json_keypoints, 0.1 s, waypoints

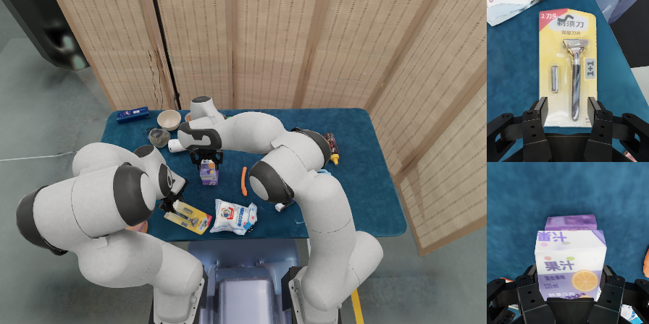R 446 178 96, -31 -2 -95, 6 -100 1, 60. L 280 293 75, -15 -16 -98, -91 41 7, 46. Camera -148 27 1128, 52 0 -85, 3 -100 2
{"right": {"points": [482.5, 181.1, 209.8, 443.4, 218.3, 95.5, 447.8, 138.7, 95.9]}, "left": {"points": [297.0, 312.7, 192.2, 249.6, 306.7, 77.3, 309.4, 280.0, 72.8]}}

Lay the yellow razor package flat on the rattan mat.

{"right": {"points": [482.3, 181.6, 206.5, 443.0, 218.6, 92.2, 447.6, 138.8, 92.7]}, "left": {"points": [296.9, 312.8, 191.7, 249.3, 307.0, 76.8, 309.5, 280.2, 72.2]}}
